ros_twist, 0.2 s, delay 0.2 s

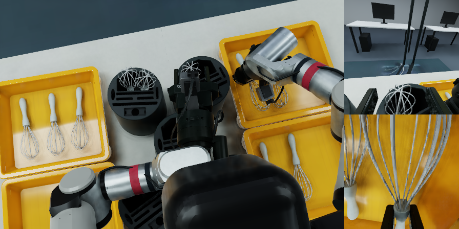R 462 -281 48, 11 -3 -99, -18 98 -5, 14. L 433 -72 278, 96 -18 -21, -16 -98 12, 62. Camera 146 41 1097, 23 -5 -97, -21 -98 0

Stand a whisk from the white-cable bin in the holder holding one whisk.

right_twist: {linear: {x: 0.003, y: 0.000, z: 0.033}, angular: {x: 0.00, y: 0.00, z: 0.00}}
right_gripper: {position: 0.000}
left_twist: {linear: {x: -0.010, y: 0.000, z: 0.033}, angular: {x: 0.00, y: 0.00, z: 0.00}}
left_gripper: {position: 0.063}
